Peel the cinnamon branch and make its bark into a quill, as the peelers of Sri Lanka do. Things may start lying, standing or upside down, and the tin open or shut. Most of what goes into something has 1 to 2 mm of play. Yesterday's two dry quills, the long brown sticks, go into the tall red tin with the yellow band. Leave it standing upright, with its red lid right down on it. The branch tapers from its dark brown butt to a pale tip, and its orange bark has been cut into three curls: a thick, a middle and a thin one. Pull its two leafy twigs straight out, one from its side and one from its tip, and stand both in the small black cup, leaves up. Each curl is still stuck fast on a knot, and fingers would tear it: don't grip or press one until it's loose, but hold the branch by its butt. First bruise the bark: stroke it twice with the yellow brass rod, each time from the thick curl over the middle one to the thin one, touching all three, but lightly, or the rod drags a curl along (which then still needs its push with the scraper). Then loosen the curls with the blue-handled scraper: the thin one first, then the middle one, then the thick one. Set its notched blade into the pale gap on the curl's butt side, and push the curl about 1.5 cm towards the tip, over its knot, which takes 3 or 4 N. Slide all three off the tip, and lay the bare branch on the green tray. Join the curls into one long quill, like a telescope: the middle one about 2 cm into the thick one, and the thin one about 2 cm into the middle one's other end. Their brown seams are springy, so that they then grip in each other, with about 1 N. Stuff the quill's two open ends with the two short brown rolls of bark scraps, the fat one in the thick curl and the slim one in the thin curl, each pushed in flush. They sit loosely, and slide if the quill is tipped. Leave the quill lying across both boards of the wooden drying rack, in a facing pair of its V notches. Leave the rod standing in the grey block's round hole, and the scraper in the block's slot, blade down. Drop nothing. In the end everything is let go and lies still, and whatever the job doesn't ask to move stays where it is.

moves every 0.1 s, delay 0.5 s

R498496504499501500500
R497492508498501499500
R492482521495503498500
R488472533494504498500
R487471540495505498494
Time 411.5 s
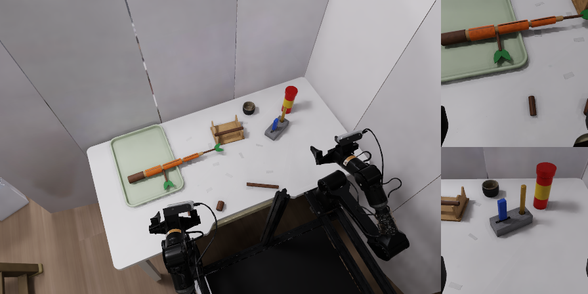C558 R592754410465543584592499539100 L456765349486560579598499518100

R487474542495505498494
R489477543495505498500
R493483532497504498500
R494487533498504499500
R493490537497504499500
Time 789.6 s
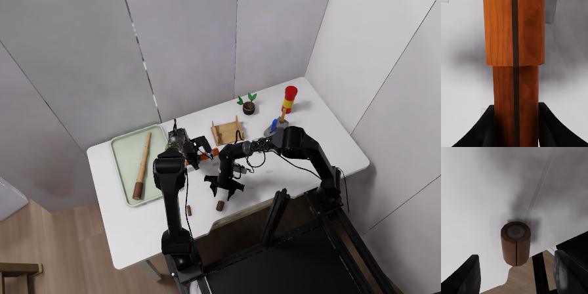C558 R497813381488593464596501471051 L469814426522597510539501408027

hold
R500502499
R500505498
R499512496
R498517495
R498516495
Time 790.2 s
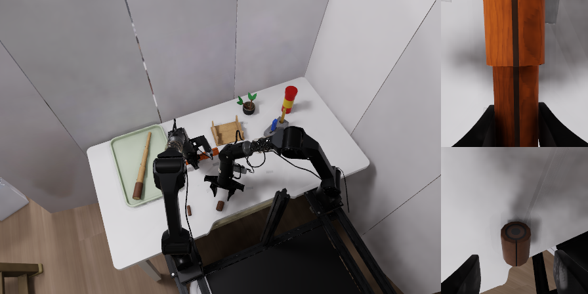C558 R497813381488593464596501471051 L469814427522597510540501408027

R499514495
R500512495
R500511495
R500511495
R501510495
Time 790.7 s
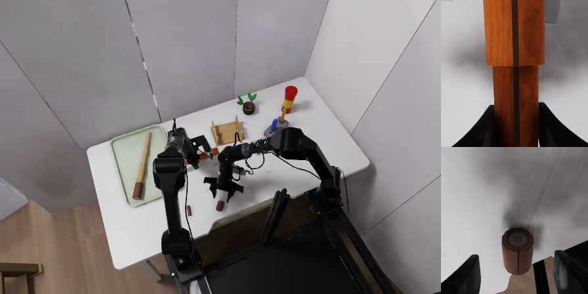C558 R497816380489593465596501472051 L469814427522597510540500408027

R501510495
R501510495
R501507496
R501504497
R501502497
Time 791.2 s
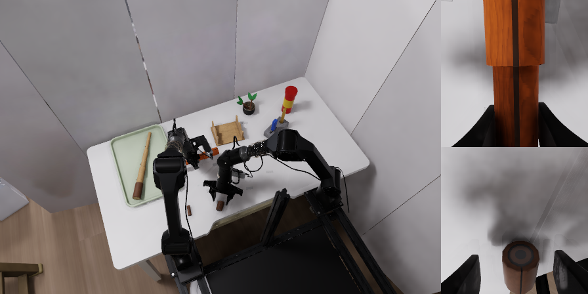C558 R496821379489593465596501472051 L469814427522597510540500408027

R502502498
R501502498
R501502498
R502502498
R501501498
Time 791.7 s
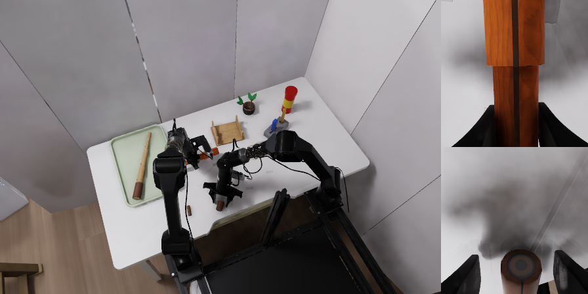C558 R496823378489593465596501472051 L469814427522597510540500408027

R501501498
R501501498
R501501498
R501501498
R502501498
R502501499
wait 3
R500500500500499500466
R500500500500499500466
R500500500500499500480
R500500500500500500491
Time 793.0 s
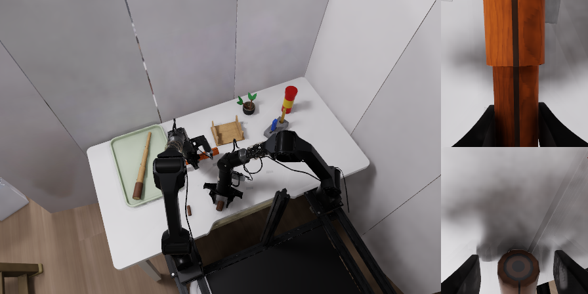C558 R496823378489593464596501471051 L469814427522597510540500408027

R500500500500500500491
R500500500500500500491
R500497501
R500494501
R502489510500503500490
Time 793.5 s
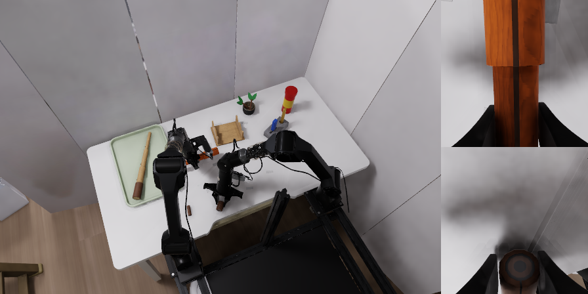C558 R496823378489593464596501472026 L469814427522597510540500408027

R505484519500506500490
R509483531500509500490
R511485541500512499490
R512488541500513499490
R514490541500513499490
R517491541500513499490
R518492544500514499490
R513493534500511500490
R514493533500511500490
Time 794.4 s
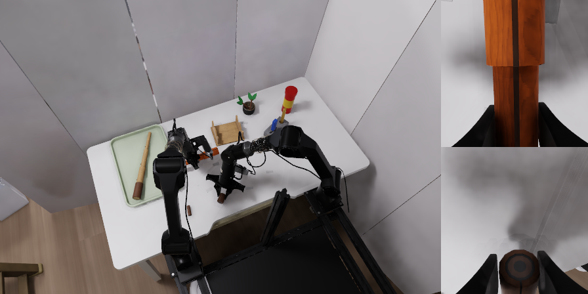C558 R498819385485593465594502465026 L469814427522597510540500408027

R516492534500513500490
R519492539500515500490
R515493532500512501490
R517493531500512501490 L502500499
R520493532500513501490 L504501498
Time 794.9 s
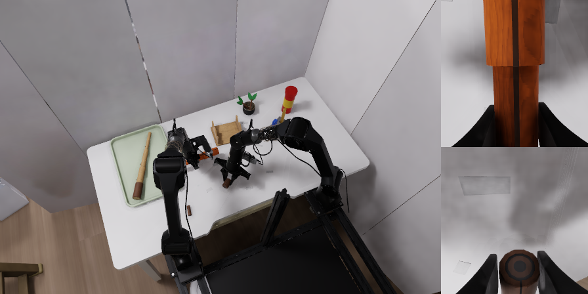C558 R505817401480593468586500448026 L469814427522597510540500408027

R524492536500515501490 L506501498
R518493530501512501490 L505501498
R519493529501511501490 L513502495500498500490
R523493530501512501490 L521503492500497500490
R521493527501511501490 L521503492500497500490
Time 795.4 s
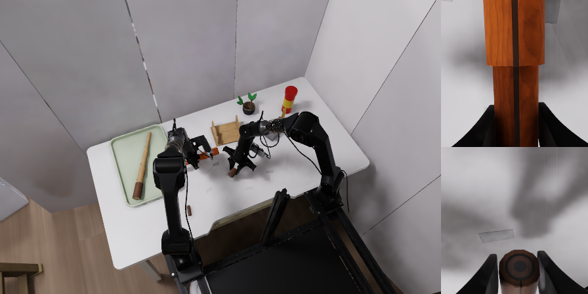C558 R512815413476593471576499435026 L469814427522597510540500408027

R518494523501510501490 L527502492501496500490
R514494518501508501490 L533501490502494500490
R509495512500505501490 L539502488502493500490
R504496508501503501490 L542503487501493500490
R501496504 L541503487501493500490
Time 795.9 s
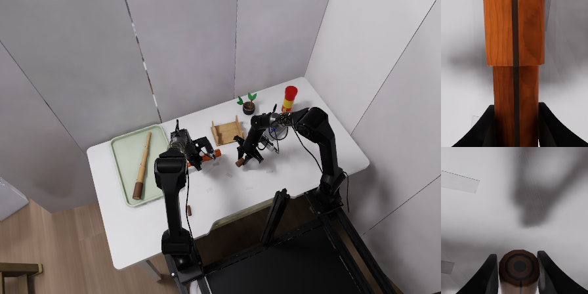C558 R522814425472593476564500423026 L472815425522597508541498409027

R500496503 L538502488502493500490
R500497503 L526501492502495500490
R500497503 L522501494502496500490
R500497503 L519500495502497501490
R500497503 L520501494502497501490
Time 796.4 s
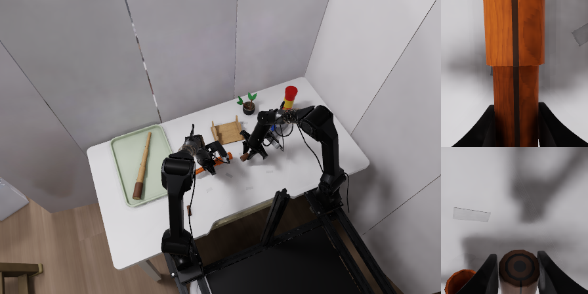C558 R526813430470593478558500418026 L484817421521597509547498412027

R500497503 L515501494502498501490
R500497503 L513503495
R500497503 L512504495502500500490
R500498503 L511505495
R500498502 L510505495
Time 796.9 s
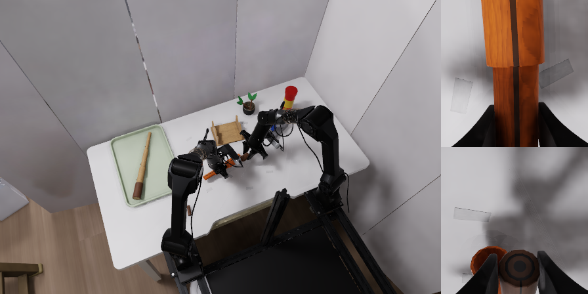C558 R526813430469593479558500418026 L497819417520597511554498416027

R500499502 L508507496
R500499502 L507508497
R500499502 L505508498
R500499502 L503507498
R500499502 L502506498
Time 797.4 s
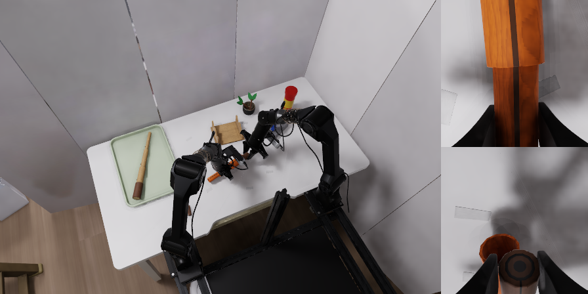C558 R526813430469593479558501418026 L500820415520597512557499418027

R500499502 L502505498
L502504497
L501503497
L501503497
L502502497
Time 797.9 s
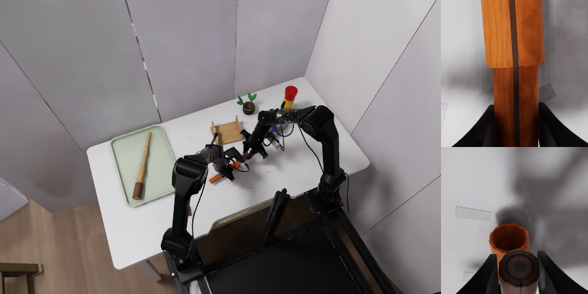C558 R526813430469593479558501418026 L502822415520597513556499417027

L502502498
L502502498
L502502498
L501502498
L502502498
L501502498
L501502498
L501502498
L501501498
L501501498
L501501498
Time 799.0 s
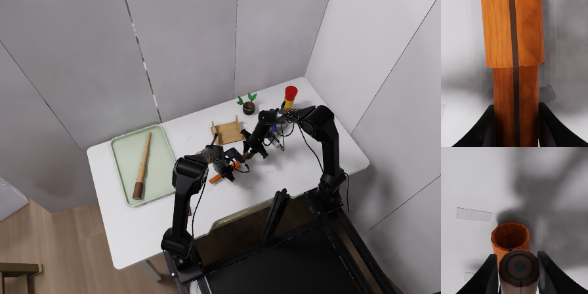C558 R526812430469593479557501418026 L502823415520597513557499418027

L501501498
L501502498
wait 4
R502500501501500498490 L500500500
R503499503502500496490 L500499500
R508499506506499490490
R513499508509498486490
R516499508512497482490
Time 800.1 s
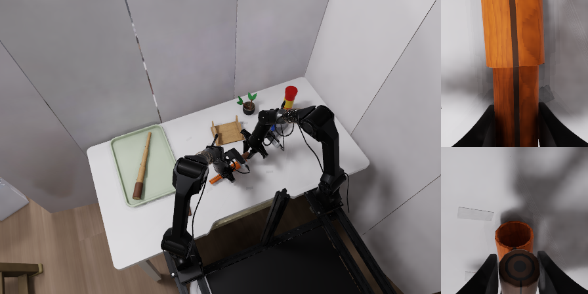C558 R526812431469593479557501418026 L502823415520597513556500417027

R518499509513497481490
R516501509512498482490
R515503508510498484490
R510509505507499488490
R507514501504499492490
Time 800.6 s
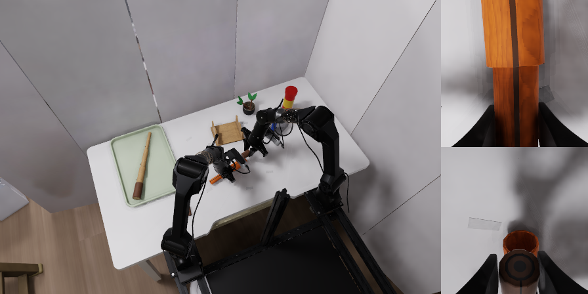C558 R527812433475596485556502417026 L502823415520597513556500417027

R505515499501499495490
R503514498500498497490
R502514498500498498490
R502515497
R503515497500498498490
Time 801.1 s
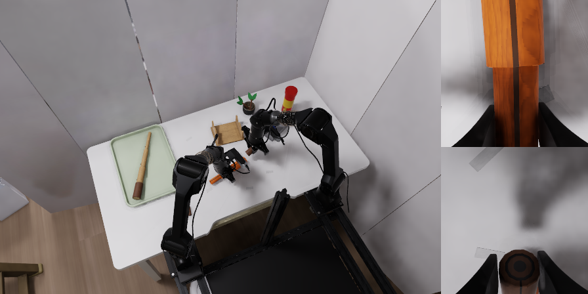C558 R533812437496600500558502419026 L502823415520597513556500417027

R503515496500498497490
R503514496500498497490
R504512496500498497490
R504509496500498498490
R504508496
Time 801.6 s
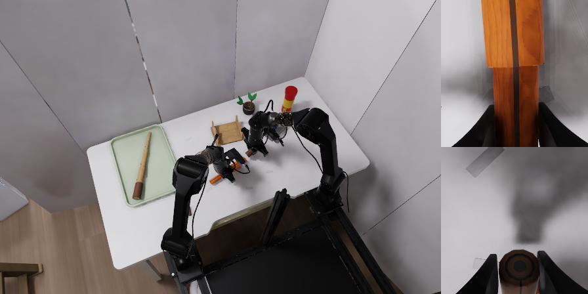C558 R533815438497600500558502418026 L502823415520597513556500417027

R504507496499498497490
R504507496499498497490
R504506496499498497490
R504506496
R504506496
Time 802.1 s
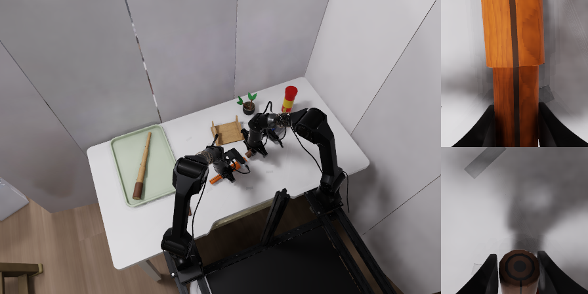C558 R532817438497600501558502418026 L502823415520597513556500417027

R504506496
R503505496
R504506496
R503505497
R503504497
R503503497
R503503497
R503503497
R503503497
R503503497
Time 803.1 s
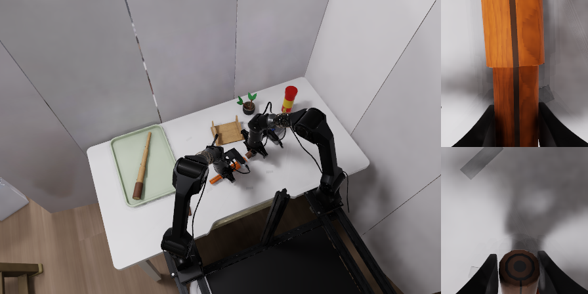C558 R533818437498600500558502419026 L502823415520597513556500417027

R503503497
R503503498
R502503498
R502502498
R501501499
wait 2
R501502498
R500504497
R499505496
R498506495
R496505495
R495504496
R494502497
R494501497
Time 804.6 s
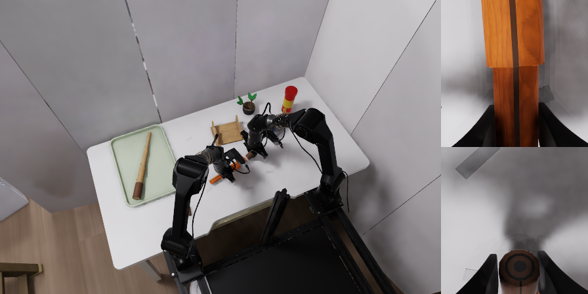C558 R533819437500600500559500420026 L502823415520597513556500417027

R494501498
R493500499
R494500500
R495500502
R496497502
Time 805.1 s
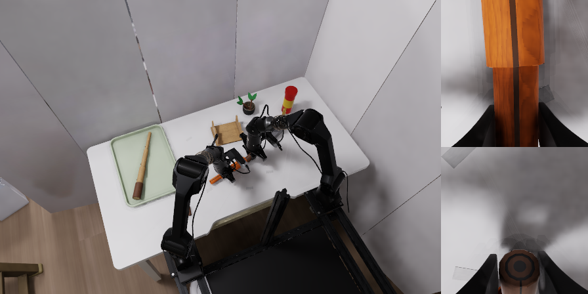C558 R532820434501600499560499420026 L502823415520597513556500417027

R496495502
R496493502
R496491502
R496490502
R496489502
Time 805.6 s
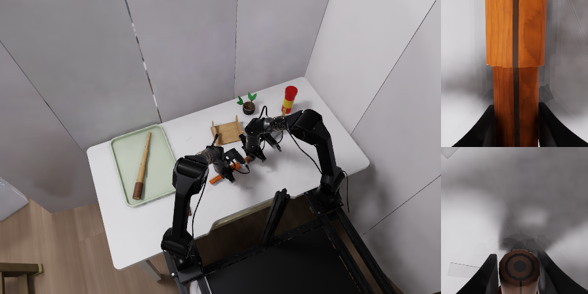C558 R531821433501600499560498420026 L502823414520597513556499417027

R496491502
R496492502
R496495502500501504490
R495495502499501506490
R495497501497501508490
R495498500495501510490
R495499501495501511490
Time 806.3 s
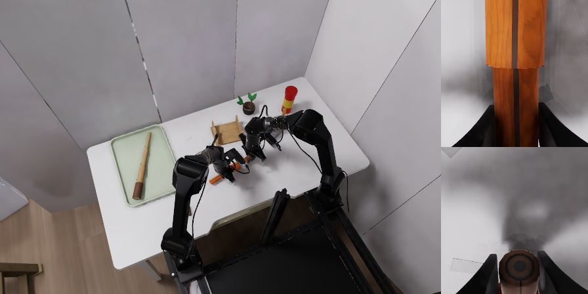C558 R531819433501600499560498420026 L502823414520597513556499417027

R494499501495501511490
R494499501495501511490
R494499500495501510490
R494499501495501510490
R494499501495501509490
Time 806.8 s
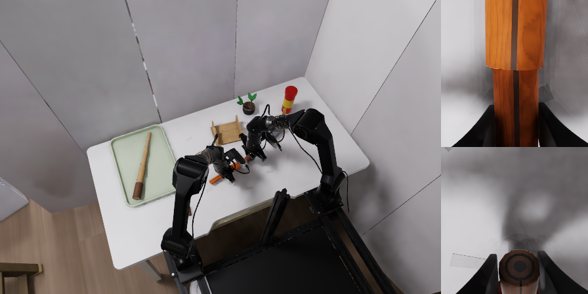C558 R531819433497600496560499420026 L502823414520597513556499417027

R495500500495501509490
R495501499495501509490
R495502498495501509490
R495502499495502508490
R495502499495502508490
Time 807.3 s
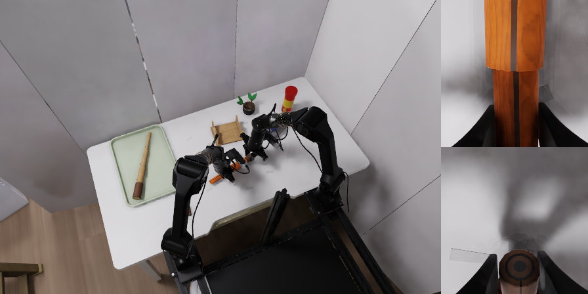C558 R530820432486598488560499420026 L502823414520597513556500417027

R496502499496502507490
R496504499497501505490
R496505499498501503490
R497503500
R498501501
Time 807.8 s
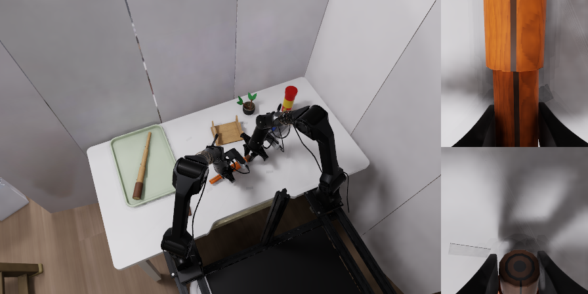C558 R528821432475595481560500420026 L502823414520597513556500417027

R498500502
R498500502
R498500502
R499500502
R500500502
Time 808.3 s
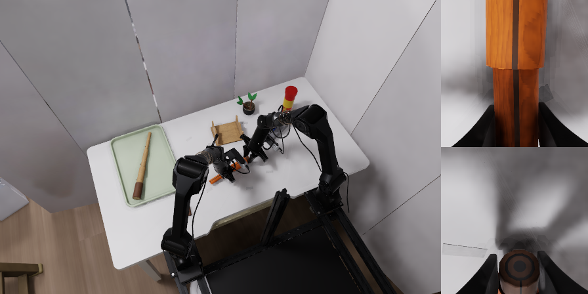C558 R527822431471593477561500421026 L502823414520597513556500417027

R500500502
hold
R501500502
R501501502
hold
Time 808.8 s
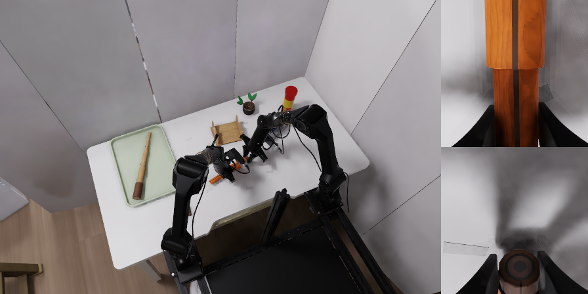C558 R527822431470593477560500420026 L502823414520597513556500417027

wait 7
R500500500500500500514
R500500500500500500509
R500500500500500500505
hold
hold
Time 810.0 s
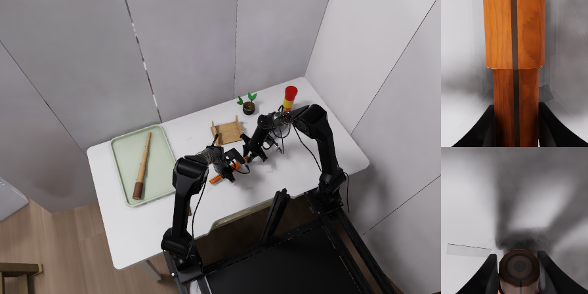C558 R527822431469593478560501420026 L502823414520597513556500417027

hold
R503500502502501498500
R506500504504501495500
R511500507506501492500
R514499509508501490500
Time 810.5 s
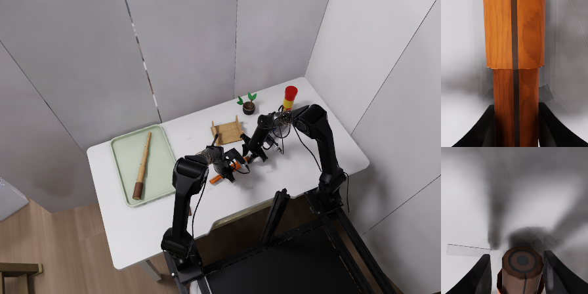C558 R527822431469593478560501420035 L502823414520597513556500417027

R512497509508500491500
R510496508508500492500
R506496505505499495500
R502496502503499497500
R500496501
R499496500
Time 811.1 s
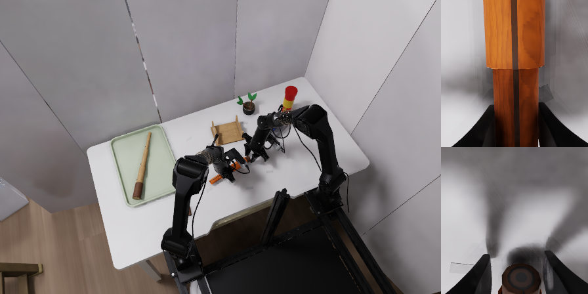C558 R530823433475595482558500418035 L502823414520597513556500417027

R498496500502499500485
R498496500502499500485
R498496500502499500492
R498496500
R498496500
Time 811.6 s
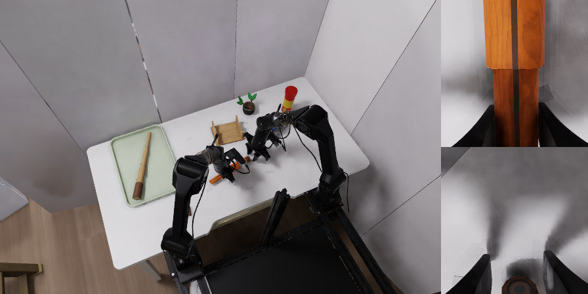C558 R533823435482598487557500418035 L502823414520597513556500417027

R499496500
R497496499
R495496497
R492496495
R490496494
R489496494
R489496495
R491496498
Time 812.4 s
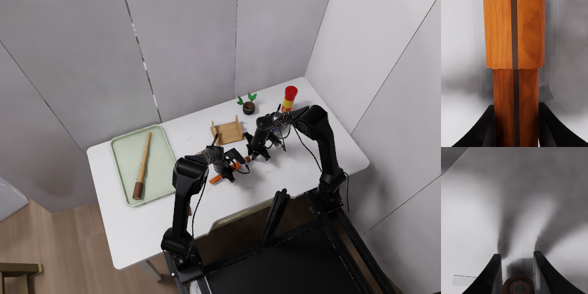C558 R533823435482598488557500418021 L502823414520597513556500417027

R491496499
R490496499
R490496499
R490496499
R491497499
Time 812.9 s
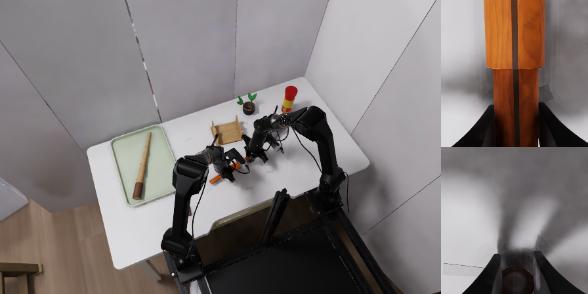C558 R530823432483598487558499418021 L502823414520597513556500417027

R492498499
R492498499
R493498500
R495498501
R496498502
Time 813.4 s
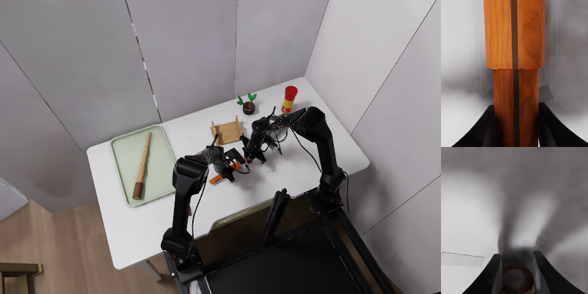C558 R528823430483598488557500418021 L502823414520597513556500417027

R496498502
R496498502
R496498502
R496498502
R496498502
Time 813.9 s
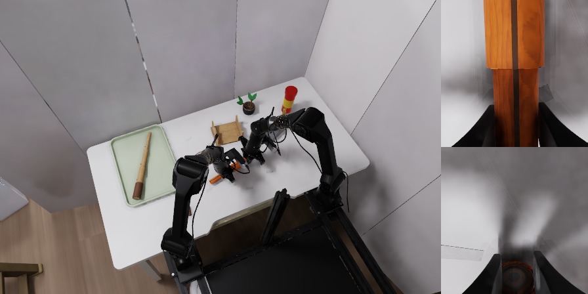C558 R527823430482598488557500418021 L502823414520597513556500417027

R497498501
R498499501
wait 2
R499500499
R498500498
R498500498
R497500498
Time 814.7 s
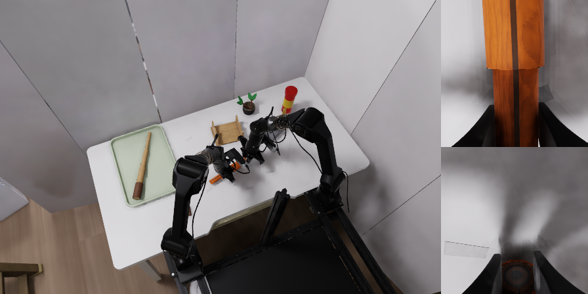C558 R526822430483598489558501419021 L502823414520597513556500417027

R498500498
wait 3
R501499501
R503499502
R507496505 L500500500500500500522
R512493508 L500500500500500500522
R514484509 L499495499500500500514
R516477509 L498491498
R514477506 L494482495500498500500
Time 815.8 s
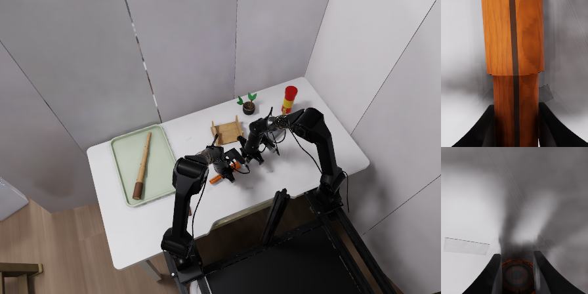C558 R525822430482598489558501419021 L502823414520597513556500417027

R511479504 L490473492499497500500
R507486502 L483473485498491501500
R505491502 L479476479496487501500
R504495502 L473486474496481502500
R504496502 L470492471495478502500
